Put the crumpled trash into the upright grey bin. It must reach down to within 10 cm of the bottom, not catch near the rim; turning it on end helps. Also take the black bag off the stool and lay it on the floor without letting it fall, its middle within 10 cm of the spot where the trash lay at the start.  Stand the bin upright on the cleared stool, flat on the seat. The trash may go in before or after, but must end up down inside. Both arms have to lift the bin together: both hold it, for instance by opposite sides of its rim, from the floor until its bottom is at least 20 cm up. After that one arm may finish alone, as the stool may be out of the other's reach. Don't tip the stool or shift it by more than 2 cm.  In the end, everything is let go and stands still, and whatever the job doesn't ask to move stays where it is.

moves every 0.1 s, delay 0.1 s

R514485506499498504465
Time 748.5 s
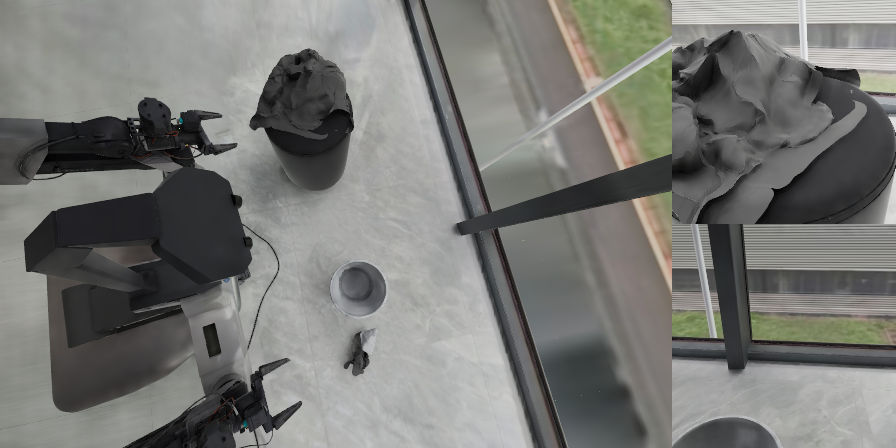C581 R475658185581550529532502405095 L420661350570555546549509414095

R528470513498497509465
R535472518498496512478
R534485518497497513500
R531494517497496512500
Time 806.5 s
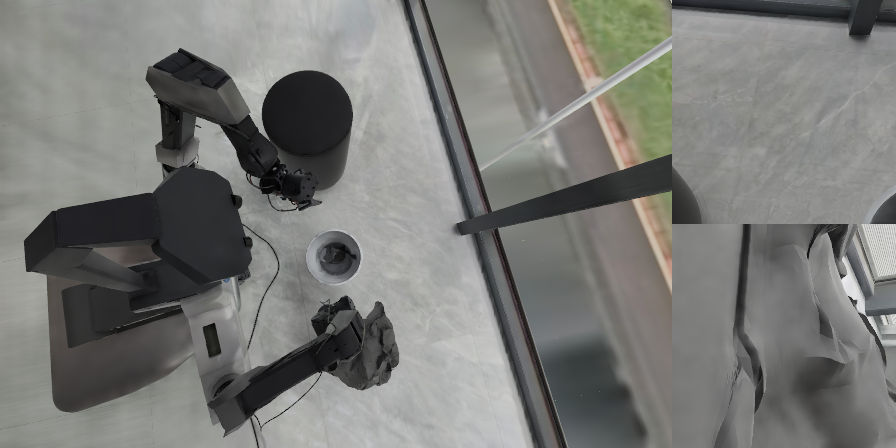C581 R514747177550549428524413457021 L484681308549586516532499405060

R485539492498509502500 L502531485501502502500
R488536495498507502500 L501529487
R489537496499507503500 L501531488
R489540497500508503500 L502533488
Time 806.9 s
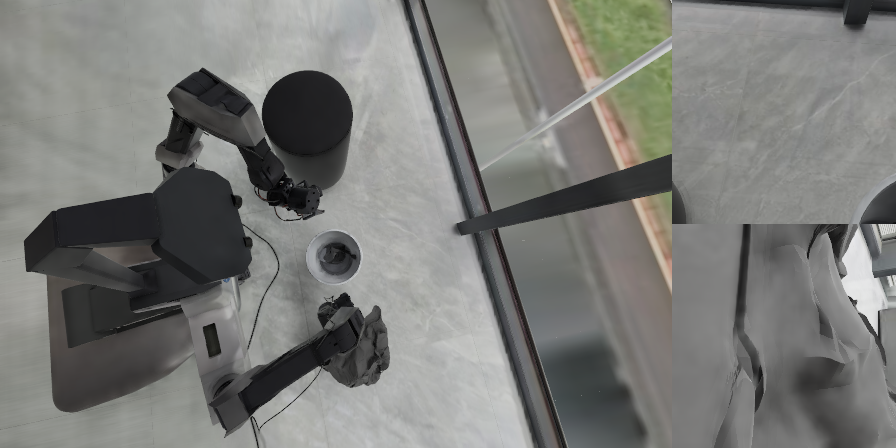C581 R510760175540549423520413455021 L486690303549586515531499405060

R491536498501506502500 L502531490
R491534499506503505500 L502534490
R491535500512502507500 L504537489
R494524500510502505500 L502529491
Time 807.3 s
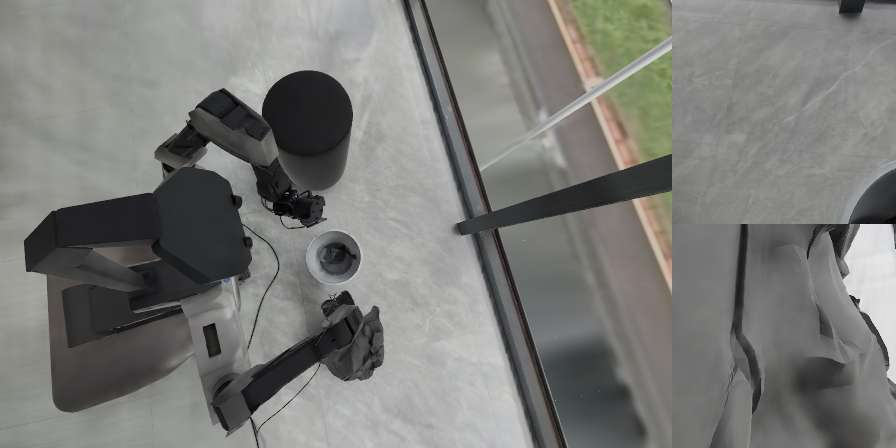C581 R509771175534553422519415451022 L488701299549586515530499405060

R492531504516502507507 L501532491
R489540507522501511500 L504535490
R487537508520501510507 L503528492
R485543510524501511507 L499530493
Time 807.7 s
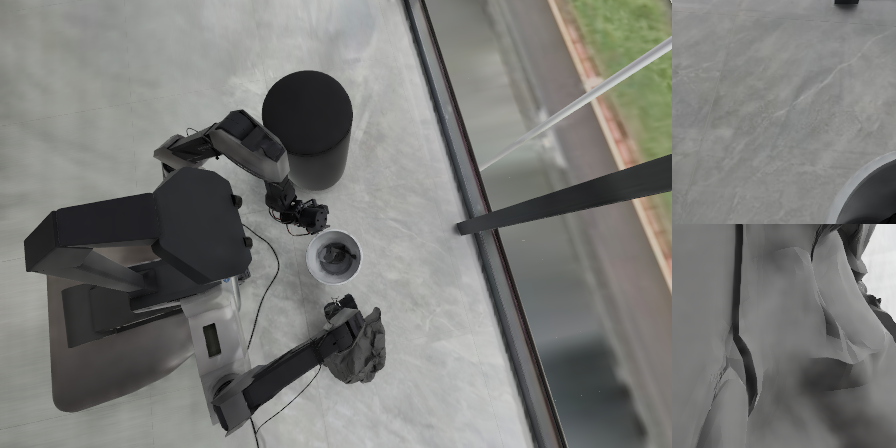C581 R511775173532558425520419445030 L490713295549586515530500405060

R483548512528500513507 L502528492
R482551513529500514507 L504527492
R482549512528500513507 L499521495
R481551513529500514507 L500518496
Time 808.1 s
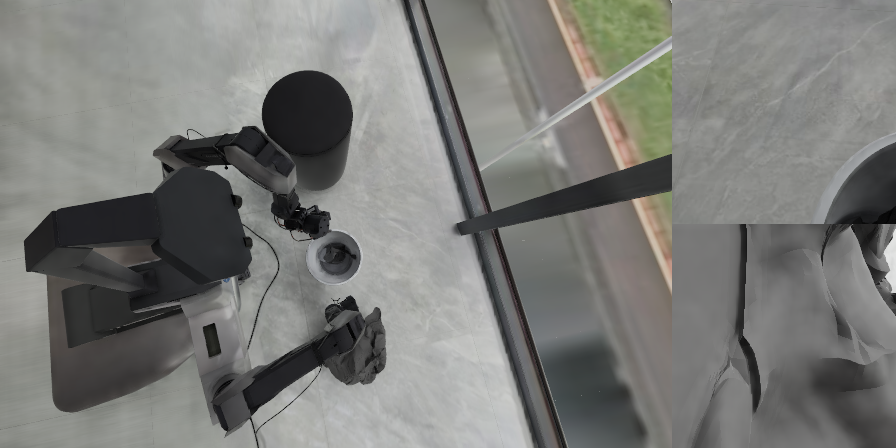C581 R511778174531563429522422441038 L491719292549586515530500405060

R481552514530500514507 L502515496
R481551514530500514507 L502515496
R481550514529500514507 L500514497
R482548514528500513507 L500512498
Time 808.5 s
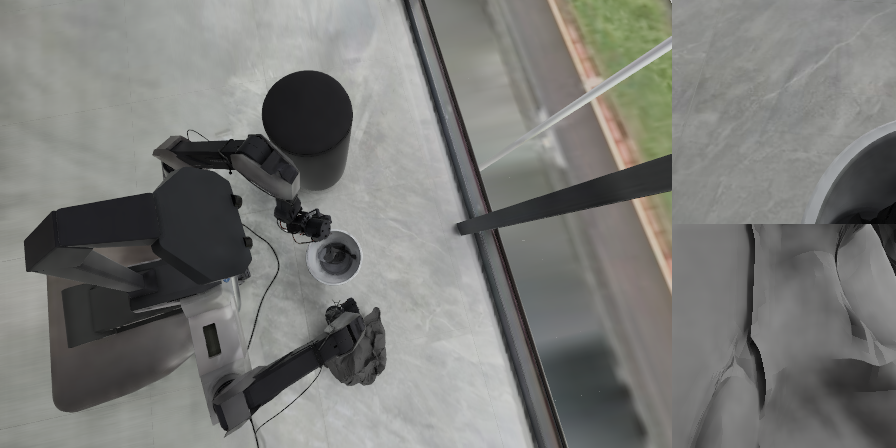C581 R511782174529569434524428435047 L492724291548586515530500405060

R481546514528500513507 L500511498
R481545514527500513507 L501511498
R481543514526500512507 L501511498
R482539514523500511507 L500509499
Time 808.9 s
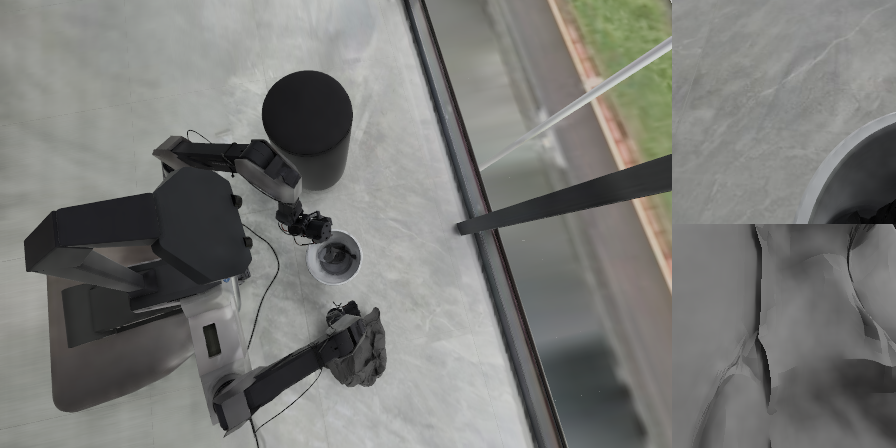C581 R511786174526576440527435429058 L492727289548586515530500405060

R482535514521499510507 L500506500
R481530512518499509507 L500503500
R481524511514500508507 L500502501
R482518510511500507507 L499502501
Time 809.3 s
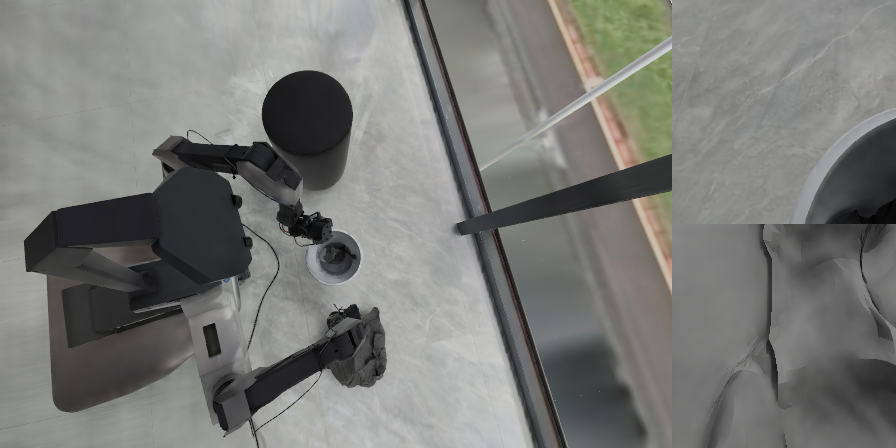C581 R511791175523583450530445422067 L493728289548586515530500405060

R483515510509500506500 L500502501
R484512508506500505507 L500502501
R487510506505500504500
R490507504503500503500
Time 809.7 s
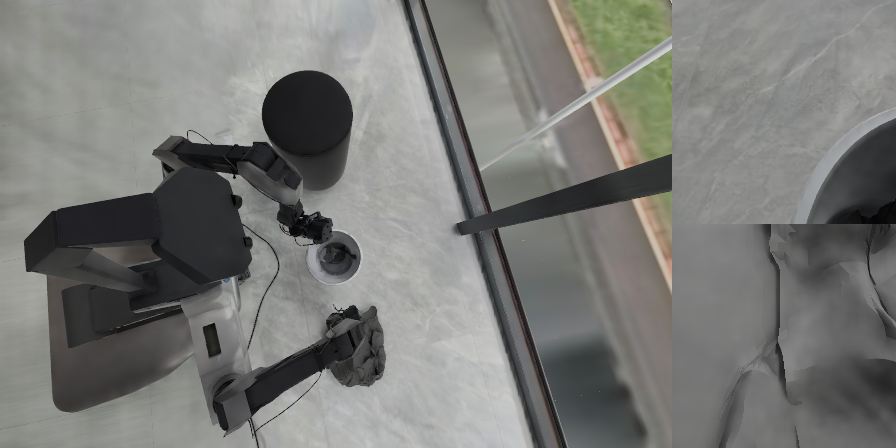C581 R507795178518589458532454417066 L492728289548586516530501405060

R498500499499500500507
R501499500
R502499500
R502499500500500500507
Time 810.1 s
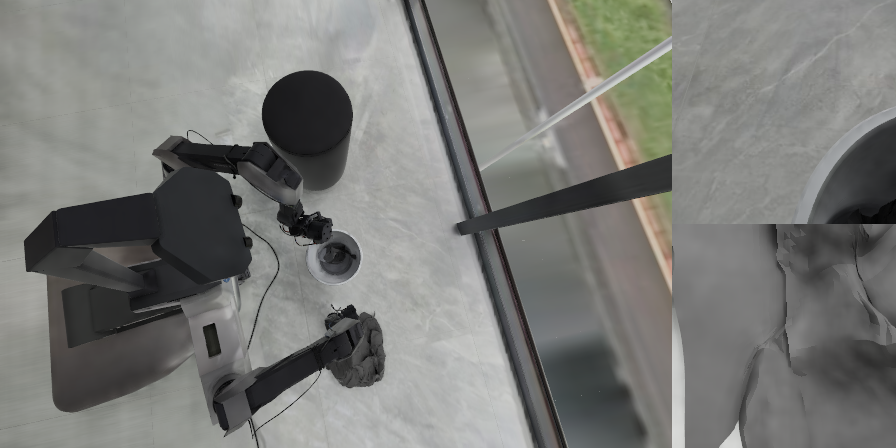C581 R506796178518589457533454418063 L492729289548586516530501405060

hold
hold
R500500499500500500507
hold
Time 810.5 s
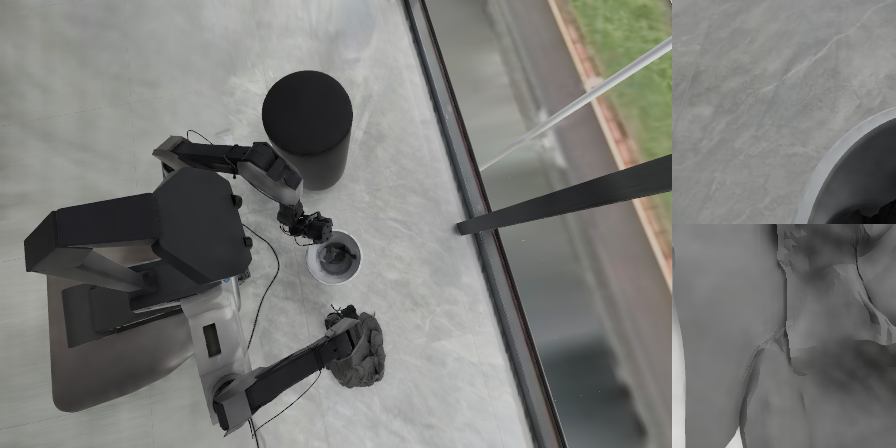C581 R506796178518589457533454418060 L492729289548586516530501405060

hold
R500500500500500500507
hold
hold
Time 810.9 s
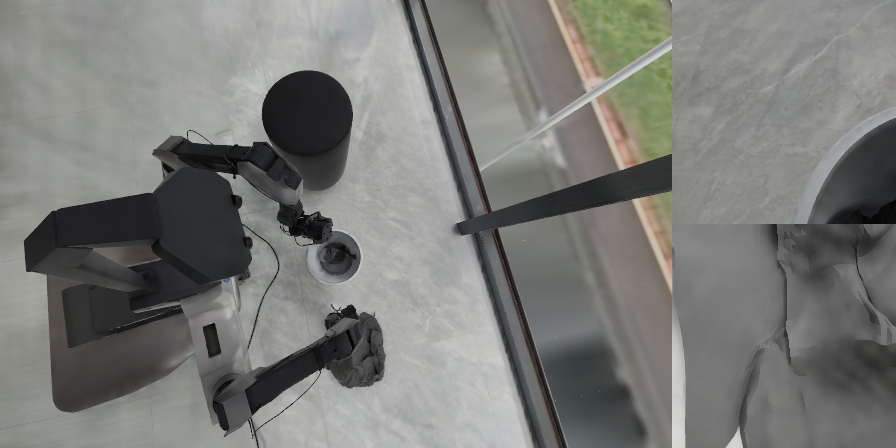C581 R506796178518589457533454418057 L492729289548586516530501405060

R500500500500500500507
hold
hold
R500500500500500500507
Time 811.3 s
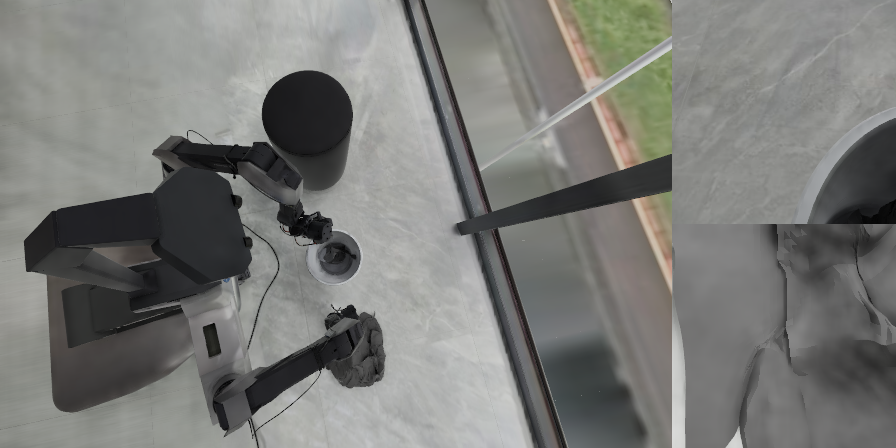C581 R506796178518589457533454418054 L492729289548586516530501405060

hold
hold
R500500500500500500507
hold
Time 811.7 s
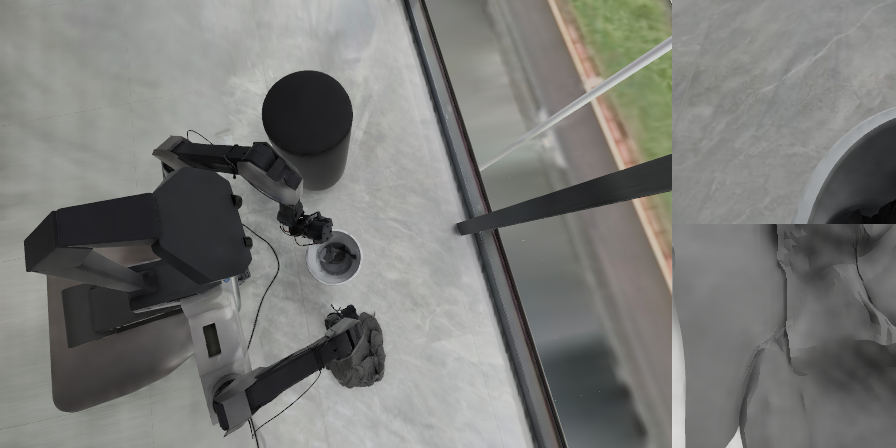C581 R506796178518589457533454418051 L492729289548586516530501405060

hold
R500500500500500500507
hold
hold
